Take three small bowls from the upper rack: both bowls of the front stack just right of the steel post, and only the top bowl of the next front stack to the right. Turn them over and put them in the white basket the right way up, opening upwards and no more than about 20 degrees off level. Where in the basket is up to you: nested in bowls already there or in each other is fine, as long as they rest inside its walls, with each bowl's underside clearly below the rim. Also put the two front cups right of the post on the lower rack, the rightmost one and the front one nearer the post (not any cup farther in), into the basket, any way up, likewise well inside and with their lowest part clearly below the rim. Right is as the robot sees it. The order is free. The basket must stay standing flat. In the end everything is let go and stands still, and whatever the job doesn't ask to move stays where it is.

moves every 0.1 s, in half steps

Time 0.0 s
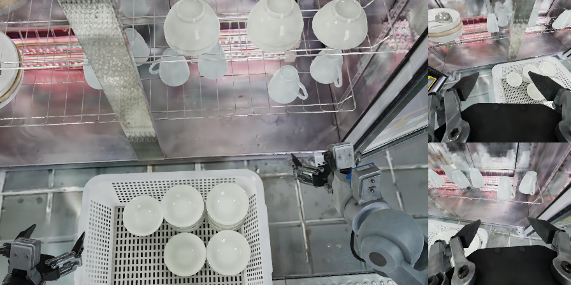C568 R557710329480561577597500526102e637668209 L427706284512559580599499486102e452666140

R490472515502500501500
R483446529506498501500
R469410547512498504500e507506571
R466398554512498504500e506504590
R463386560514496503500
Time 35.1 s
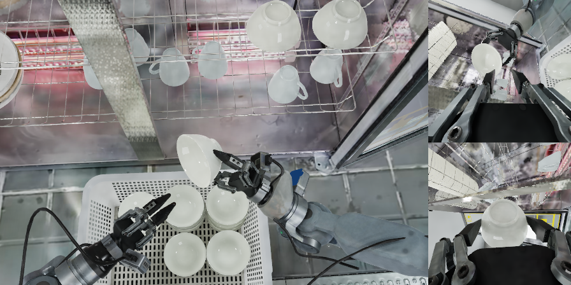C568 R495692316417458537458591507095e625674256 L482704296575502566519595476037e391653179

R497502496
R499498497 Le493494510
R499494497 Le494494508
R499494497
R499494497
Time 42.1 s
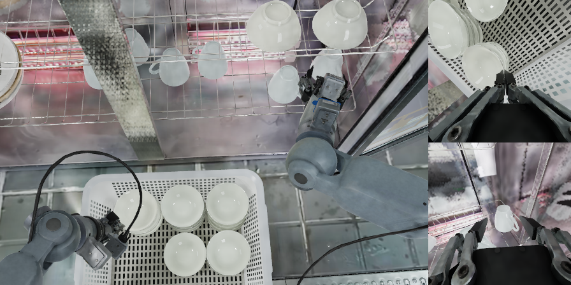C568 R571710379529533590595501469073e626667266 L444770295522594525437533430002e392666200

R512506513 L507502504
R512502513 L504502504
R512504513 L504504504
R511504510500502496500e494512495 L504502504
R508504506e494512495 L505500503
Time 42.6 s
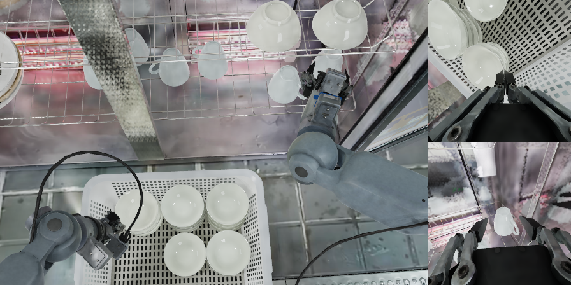C568 R572710382530532590595500468073e625668266 L444771295522594525437533430002e392666200

R507508499 L504498504
R507506499 L504498504
R507506499 L505500503
R507506499
R505504498
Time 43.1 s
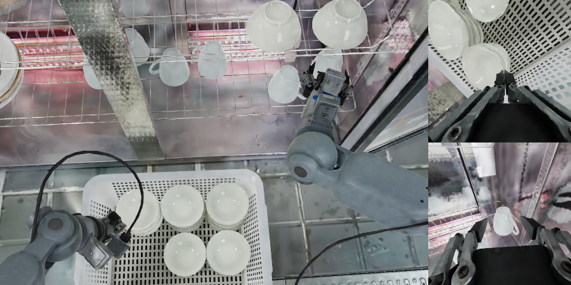C568 R573710382530533590595500468073e624669266 L444771295523594525437534430002e392666200

hold
hold
hold
R508512520 L500500500500500500525
R514522538 L500498500500500500525
R517526551 L500498500499500502519
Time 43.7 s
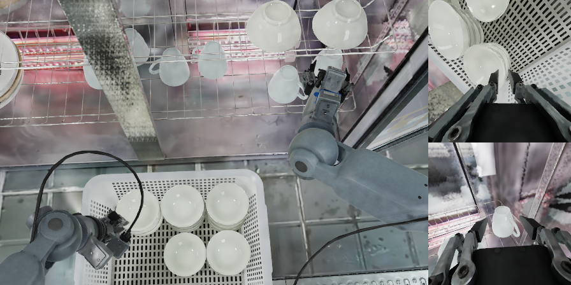C568 R575714386530533589595499468073e623669267 L444771295523594525437534430023e392666200

R519524552 L498498499499500502506
R518518549 L499480497
R515512546 L496464494
R508504533501500503492 L496442498501498498500
R505502521501500503492 L500430500
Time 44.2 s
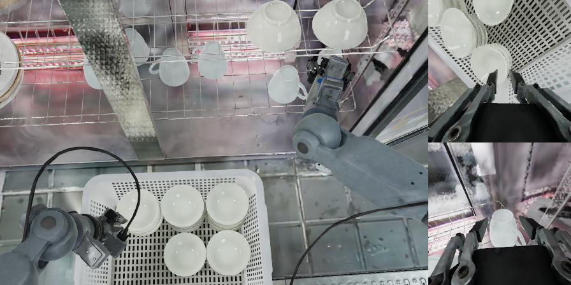C568 R578718396530533589595500468069e620670270 L444762295524594525438535430026e390663200

R502498510502500501460e495508497 L522436513500490491540
R497498505502500501460 L543448526500480482540
R496500500500500500460 L541464525499482484535
R495494493500500500460 L542470528499484484516
R493486487500500500460 L551470532499480479506
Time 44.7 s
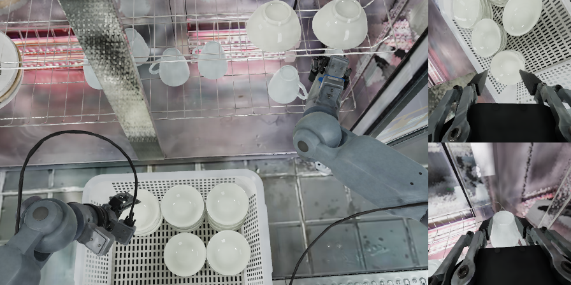C568 R578717396531533589595499468050e620670269 L455752300533590529455542421070e391664200

R494486490499498502460 L537478525500484487500
R493476487 L537478525498484486500e522532500
R494468481 L549472531499480479500
R492472485 L538476526499484484500
R491472478 L535478524498484486500
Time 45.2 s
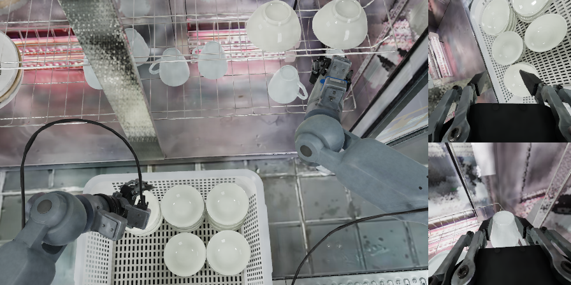C568 R578713392530533589595500468050e623669267 L465746307541585533473546415070e397672201

R492468467 L547472531498480481500
R490472475 L539478524499486484500
R488472476 L539478524499484484500
R491468469 L546472532498478481500
R490474475e505506485 L540478522498484486500
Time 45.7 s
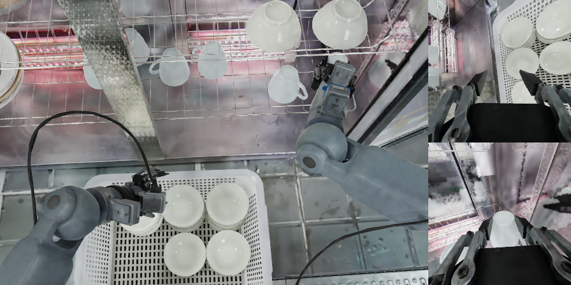C568 R577707385530533589595499468050e626667265 L476741314548579539495547412070e403680202

R488476474e505508482 L539476524501486485500
R491474464 L549472531499480479500
R489476472 L540478522499484484500
R492482476502496501490 L540476522499484484500
R495488470 L547472531498480481500
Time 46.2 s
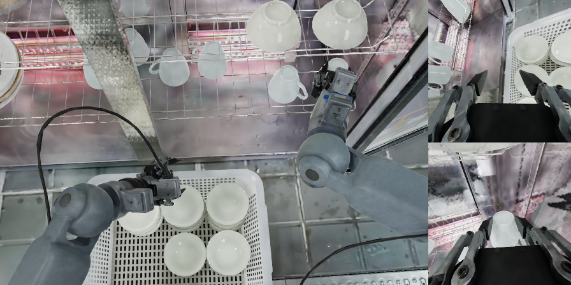C568 R576704377529533590595500469050e629667261 L486735321552571547516546413070e411686203

R496490476e508506479 L543478522499486484500
R490492475502496501490e507508477 L540478522499486484500
R490494470502494501490 L548474529496480480500
R492496476 L541478521497484483500
R495494475 L542476523499484484500e552528499
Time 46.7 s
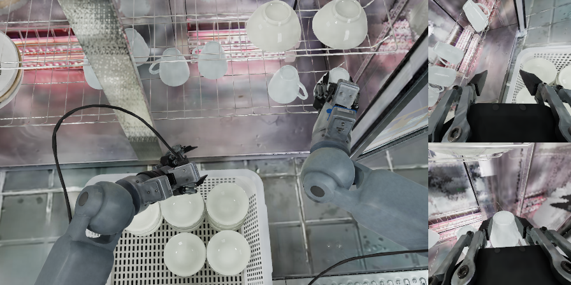C568 R575703371527533590596499471050e632667256 L497729328554564555535542416070e422694204

R493494470499496502490 L548474529499480479500
R493496474 L542478519499486484500
R493494474502496501490e509506473 L538480519496486485500
R494494468502494501490e510506467 L548474529496480480500
R493498474 L543480522499486484500e561522499
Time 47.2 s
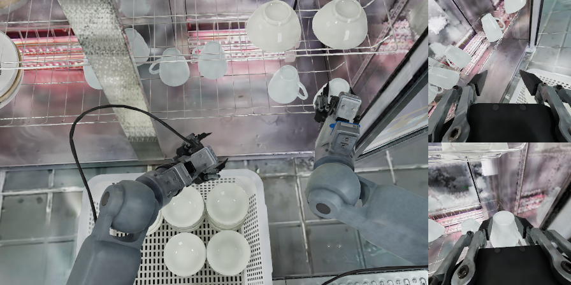C568 R574704364524534591597499475050e635667251 L508722335555556563554534423070e437700204

R494492477 L541482521499486484500e562518497
R495492470502496501490 L546480528496478480500
R495494475 L542484519497484483500
R494496472500494500490 L542486519496488485500
R492494467500494500490e513496471 L546484530498482481500e546508512
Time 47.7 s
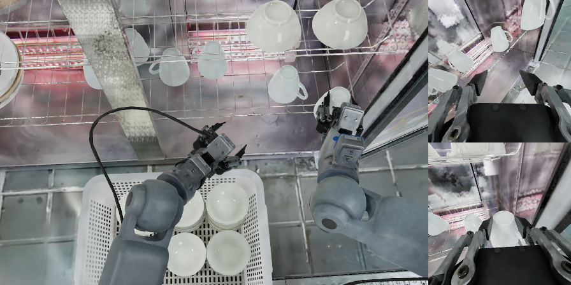C568 R574703357522534592597499477050e638664247 L518717342552548571570525432070e452703205

R494498459499492502490e516494463 L556478535499482479500e547506517
R492498458501492503490 L552486531497484483500
R497496461502492501490 L547486535496484485500
R494498459499490502490 L547490535496486485500e535502529
R496500460499488502490 L541494539496488485500e518500536
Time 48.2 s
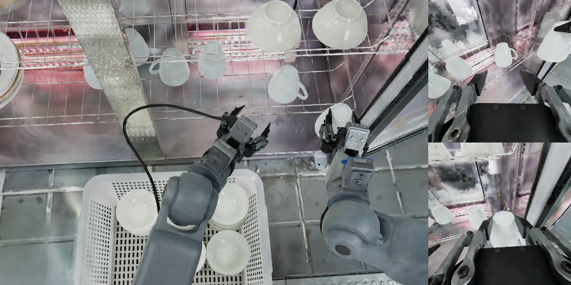C568 R574704347515534593599500485050e643659239 L530712351547541578582512444070e464705210

R496500460499486502490 L540496540497490487500
R498504459500484500490 L541498543499490488500
R499504462500486500490 L541500539498492490500e489498553
R500504473497490501490 L526502524498496495500e481498542
R497502479499492502490 L519502521498496499500
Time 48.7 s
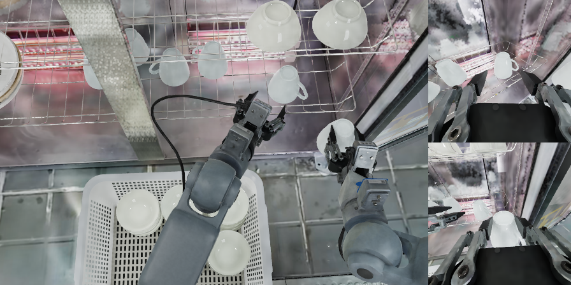C568 R574705339505536593600500495050e649647235 L537710360544537582587504451070e465704220

R498498481502492501490e512474486 L516504522499496497500
R498502481500492500490 L521502520500498496500e494496530
R500500487500492500490 L516504517499498497500e485496530
R498496490500494500490 L512504513
R497496492 L509504509498498499500
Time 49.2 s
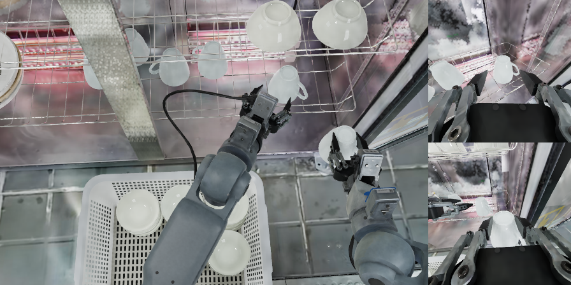C568 R575706335500536593600499500050e651641233 L541710365542537583589502454070e464703226

R496498491501496503490 L506504510
R497498492 L511502510499500497500e472494529
R500500491500496500490 L508500511501500498500e462492535
R497498492500494500490 L506502510502500501500
R496496496 L507502504
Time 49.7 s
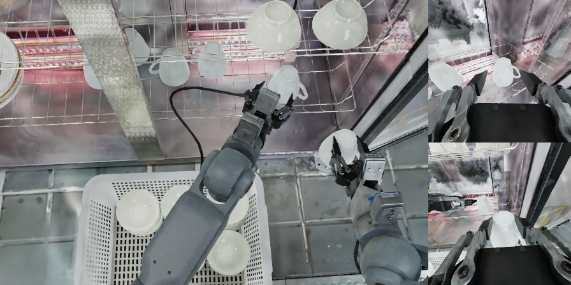C568 R575706333497536593600499504050e652638233 L542710367542536583589500455070e461702231

R496496498 L504504500e491498509
R496496500 Le489498508
R496496500
R496496500
R496498500
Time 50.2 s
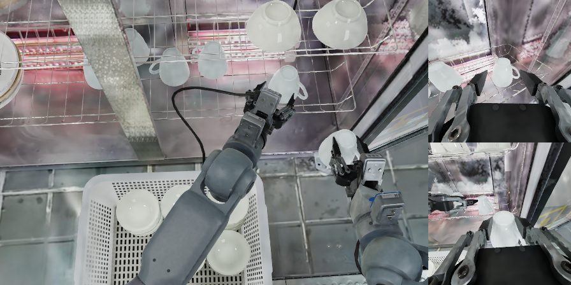C568 R575706333496536593600499504050e653637233 L543710367542536583589500455070e460702232

hold
hold
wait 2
L510510521
L520520539
L529526550
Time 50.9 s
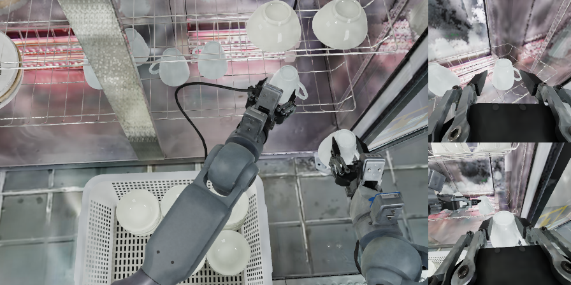C568 R575706333496536593600500504050e653637233 L545713372542536583589500455070e461701236

L529528550e498478566
L524524546e486476567
L517520542
L512514529499500502496
L512508517e488484532
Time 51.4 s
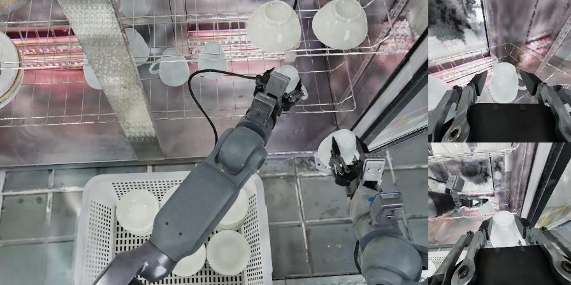C568 R574706333496536593600500504050e653638233 L550717382542536583589499455069e462697247

L506502505500500500460e483488525
L499500502501500503460
L500500500500500500460
L500500500500500500460
L500502500500500500460
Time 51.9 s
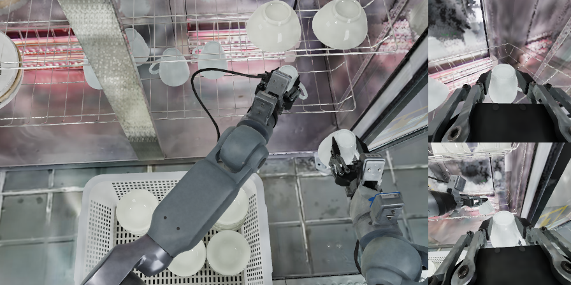C568 R574706333496536593600500504050e653638233 L550717382542536583589500455052e460695250

L500502500500500500460
L499482493
L498462486
L497434479
L498418477e465488516
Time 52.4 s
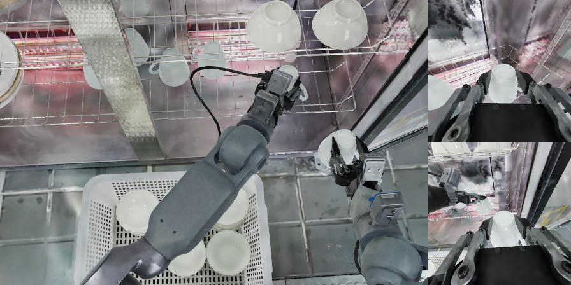C568 R574706333496536593600500504050e653638233 L549711379542538583589499455052e458696249

L500438487e461484525
L494454472
L489462450
L482472437500502500490e449500481
L482480437e440494486
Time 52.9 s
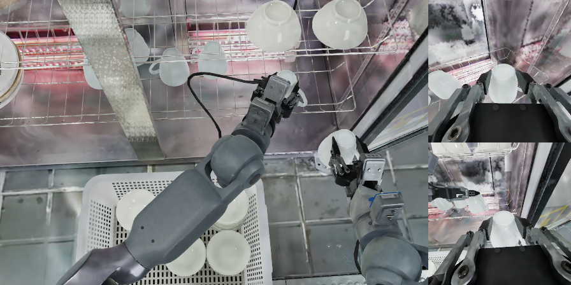C568 R574706333496536593600500504050e653638233 L545704369542538583589500455052e448695248

L479484440502504501490
L485484436
L482488437
L480492436498502499490e447490480
R489502495500496500490 L477492439e440484486
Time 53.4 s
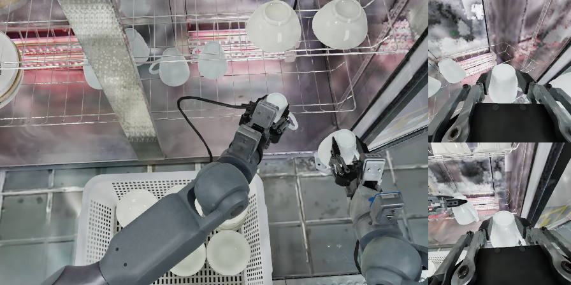C568 R574706333496536593600499505050e653637233 L539704354543540581589500454052e435694241

R479504492500490500490 L474486444
R467510486499484502490 L471490445501502498490
R464514482498482499490 L467498445500502500490
R465516480498482499490 L459498453500502500490e437474475
R464514482498482499490 L456498458e433468477
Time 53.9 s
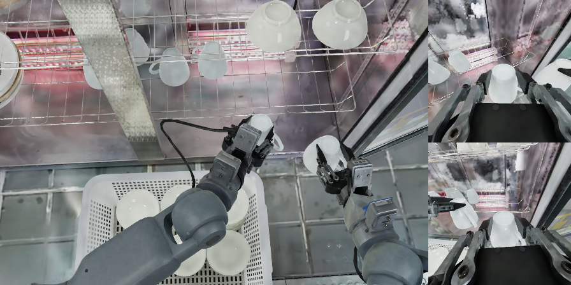C568 R564708329482536591598500519050e653637233 L529705341543541580588500453052e421690233

R466514483498482499490 L454500463500502500490
R466514483499482497490 L454502461
R466516483499482497490 L452506462500502500490
R464516482498482499490 L450506466
R464514482498482499490 L449504468500502500490
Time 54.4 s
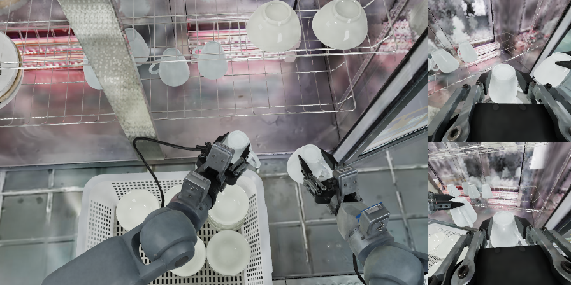C568 R554711325467537587593500536050e653637233 L516709332544542579587500451052e407682224

R463512484498482499490 L450504466
R463514484498482499490 L450504466498502499490
R462512486500482500490 L453504465
R462514486500482500490 L451504469
R463514484499482497490 L452506467500502500490
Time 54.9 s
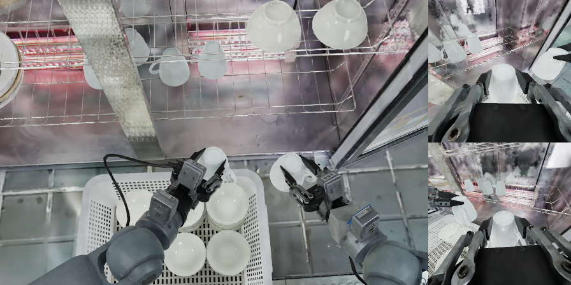C568 R544714321453538580586500551050e652638233 L503712324545544578587500450052e395670214

R463514484499482497490 L450508466
R461510485500480500490 L450506466500502500490
R462512486498480499490 L453508465
R467514486498482499490 L454506468500502500490
R479508492500490500490 L472502479
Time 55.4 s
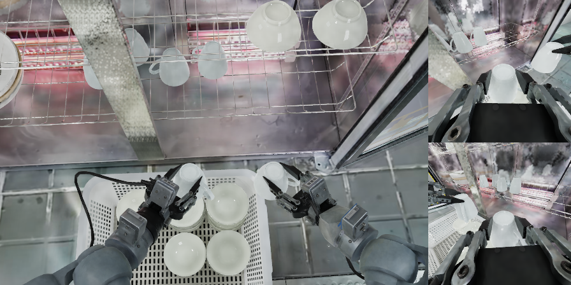C568 R534716316441539571576500565050e652640234 L491715315546545577586500449052e386656206

R483508494500492500490 L477500484
R481508493500490500490 L478498482498502499490e488472479
R479506492500490500490 L473504482e488470479
R487506495498494499490 L481498488
R491504496498496499490 L487498491
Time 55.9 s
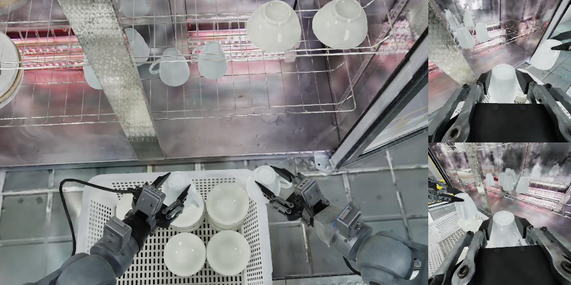C568 R530717315436539566572500570050e651642235 L485717311546546576586500448052e383649202

R493504496 L488498492
R495504497500496500490 L490498493
R496502498 L492498494
R497502501 L492498494
R496502500500498500490 L491498496
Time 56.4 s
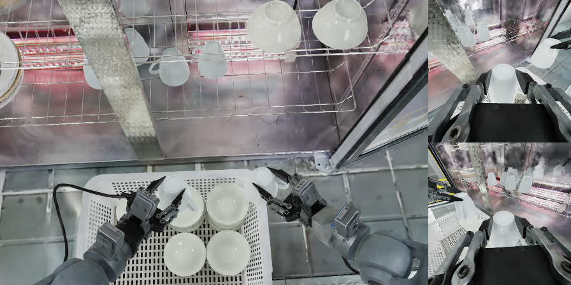C568 R528718314434539564570500572050e651643235 L482717309546546576586500448052e382645202

R496502498 L491500496
L495498497
hold
L502496501
L502496501
L502496501
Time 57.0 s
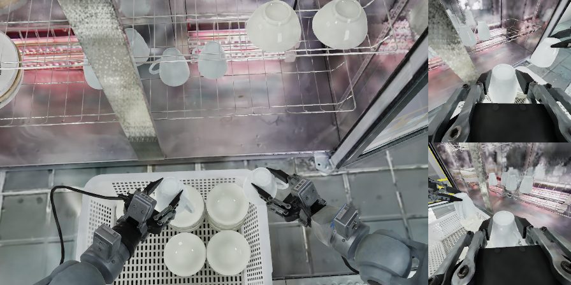C568 R528718314434539564569500572050e651644235 L481718309546546576586500448052e381644201

L502496501
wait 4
R487506491501496498490 L493506492499502502490
R475512483502492496490 L486514484
R464516473503488495490 L478524473496504503490
R459518470504486493490 L474532467495504502490
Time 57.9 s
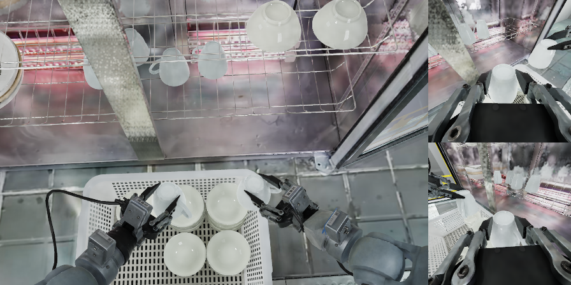C568 R523720310431540560565496576050e649647235 L479719305548546575584500446052e380640201

R454520468504486493490 L468534466
R454518468504486493490 L468536466496502503490
R455518469501486494490 L469536464496504504490
R454518470503486495490 L468534466496504504490
R454518470504488493490 L469534464496504504490
